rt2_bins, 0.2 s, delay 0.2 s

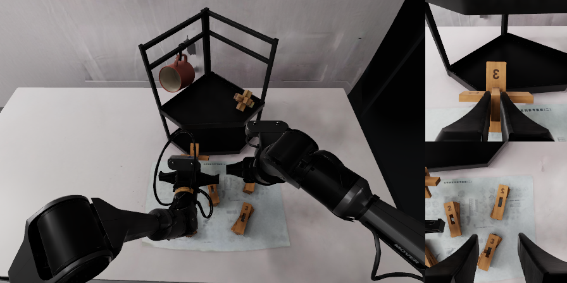R 276 -99 211, 41 0 -91, 1 -100 0, 41. L 363 75 100, 93 -4 -37, -4 -100 0, 8. Camera 10 2 715, 57 2 -82, 2 -100 -1

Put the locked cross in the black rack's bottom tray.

0 128 128 128 128 128 128 153 128 127 128 127 128 126 255
